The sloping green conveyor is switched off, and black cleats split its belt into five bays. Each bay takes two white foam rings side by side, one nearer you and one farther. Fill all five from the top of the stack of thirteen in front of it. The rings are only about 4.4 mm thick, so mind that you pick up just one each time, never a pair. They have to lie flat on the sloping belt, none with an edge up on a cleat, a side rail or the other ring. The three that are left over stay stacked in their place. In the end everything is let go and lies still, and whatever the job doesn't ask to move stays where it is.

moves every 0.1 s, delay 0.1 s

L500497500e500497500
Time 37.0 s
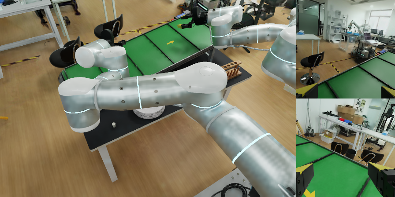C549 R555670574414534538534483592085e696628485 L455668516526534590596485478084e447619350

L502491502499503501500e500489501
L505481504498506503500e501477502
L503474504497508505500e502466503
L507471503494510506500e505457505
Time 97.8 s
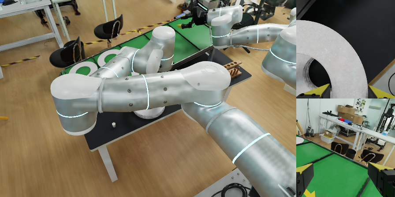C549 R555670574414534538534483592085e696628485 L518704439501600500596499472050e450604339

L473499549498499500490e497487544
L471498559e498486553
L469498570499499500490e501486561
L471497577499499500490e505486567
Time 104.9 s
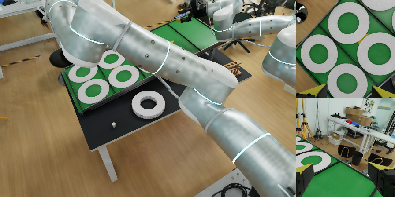C549 R550657571411536527524486596085e695615485 L425652484500600501596500472059e464567367

R482459488497490490500e488447499
R482465483496489487500e484445497
R484472480495490483500e480443495
R488480477494493479500e476443493
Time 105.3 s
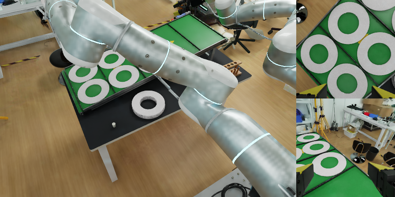C549 R542644563415552508506494600085e690594484 L425652484500600501596500472059e464567367

R493487477494495476500e472444491
R500494478494498474500e469447489
R507498482495502472500e466450487
R513500485497504471500e465454486
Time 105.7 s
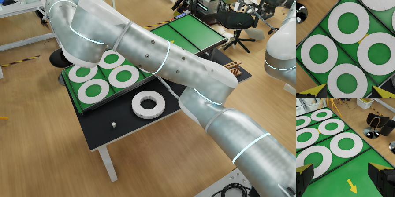C549 R542643551440580495501506600085e679571480 L425652484500600501596500472059e464567367

R517500489499506472500e464459486
R519499493500509474500e465465486
R520497495501510476500e467471487
R519495498502509479500e470476488
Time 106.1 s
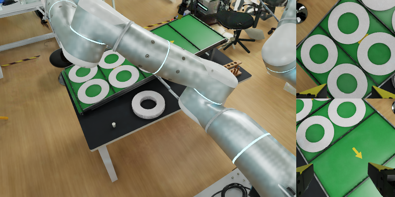C549 R551646545477597496516508598085e666555474 L425652484500600501596500472059e464567367

R516494500503507483500e475482490
R512495500503506488500e482488493
R505496500502504493500e489493496
R501497501e495497499
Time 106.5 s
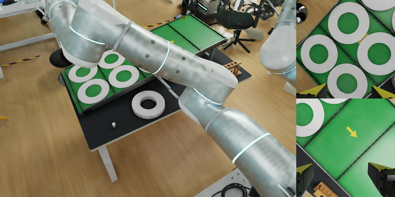C549 R557645544499600500528500596085e657549471 L425652484500600501596500472059e464567367

R499498501
hold
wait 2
R499505498499500500500e500503503
R496520491497501498500e499509511
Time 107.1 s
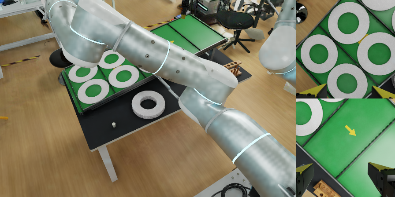C549 R557644544500600500529499596085e656549471 L425652484500600501596500472059e464567367

R491540479496502496500e497518520
R483558465494501495500e494526529
R476570449492500494500e490535535
R471576435492499494500e485542539
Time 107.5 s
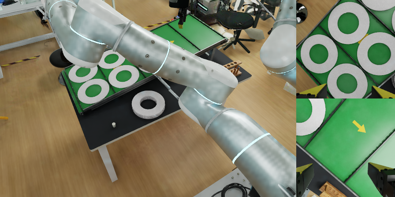C549 R554660536506600495534502594085e655556479 L425652484500600501596500472059e464567367

R465576423494498494500e480547539
R462572412495497494500e474551538
R458563403496495496500e468554535
R455552398499494499500e463554530
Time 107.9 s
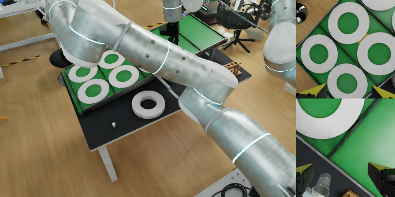C549 R541689508514598490536504593085e647575493 L425652484500600501596500472059e464567367

R455540396501494501500e459552524
R457527396501493503500e456548518
R459516402502493505500e456542512
R463507411502494507500e457536507
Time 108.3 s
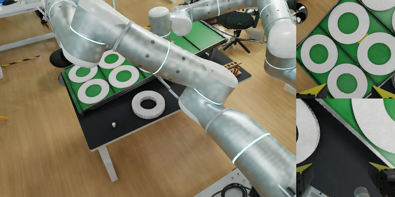C549 R524703472513599495533500594085e633594502 L425652484500600501596500472059e464567367

R468499420502495508500e461529503
R475496435502496507500e467522500
R483495450501496505500e474515499
R490496469501497504500e484508499
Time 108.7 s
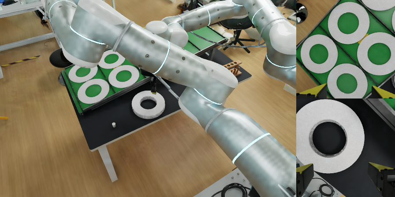C549 R512703445503600500530500595085e619604504 L425652484500600501596500472059e464567367

R496498486e494503499
R499499496
hold
hold
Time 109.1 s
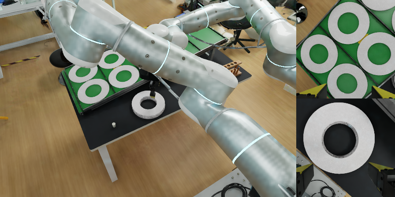C549 R511702439500600500528499596085e614606503 L425652484500600501596500472059e464567367

hold
R488512491e482501496
R465543472e444506485
R456574453e415517473
R469572453500498497500e426522473
R489540473500498497500e462514484
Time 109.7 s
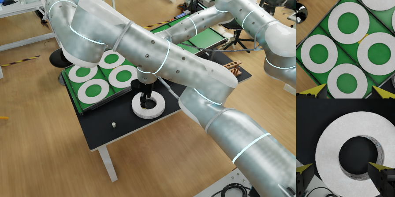C549 R498720428499600500529500596085e598609498 L425652484500600501596500472059e464567367

R496511493
R497499500
R498499500
hold
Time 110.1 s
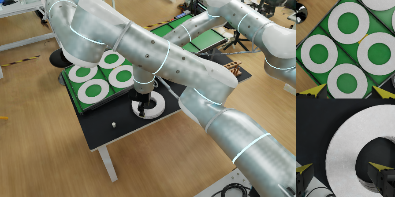C549 R496726424501600500528500596085e589612495 L425652484500600501596500472059e464567367

hold
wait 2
R500502500500500500475
R500503500500500500475
R501505500500500500487
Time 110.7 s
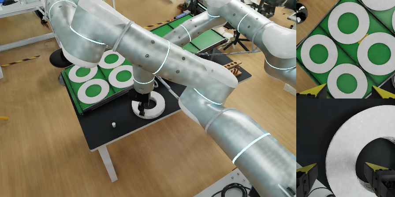C549 R496726424500600500528500596068e589612495 L425652484500600501596500472059e464567367

R501506500
R502505500
R502503500
hold
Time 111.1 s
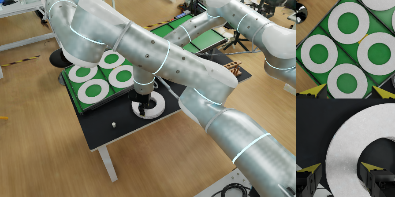C549 R496728424500600500528500596061e589612494 L425652484500600501596500472059e464567367

R501501500500500500482
R501501500500500500482
R501501501500500499491
hold
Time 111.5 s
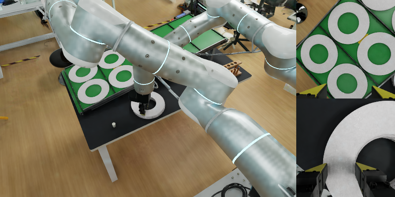C549 R496728424500600500528500596044e589612494 L425652484500600501596500472059e464567367

hold
hold
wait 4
R500500500500500500516
R500500500500500500516
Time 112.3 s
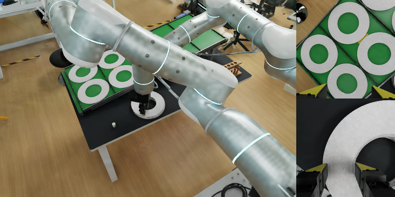C549 R496728424501600500528500596047e588612494 L425652484500600501596500472059e464567367

R501500499500500500509
hold
hold
hold
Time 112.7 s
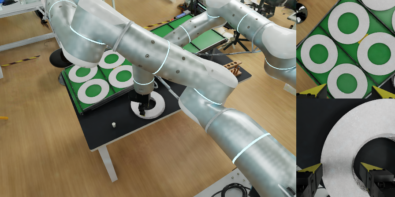C549 R496728424501600500528500596059e588612494 L425652484500600501596500472059e464567367

R500501500
R500502500
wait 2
R500501500500500500484
R500501500500500500484
R500501501500500500491
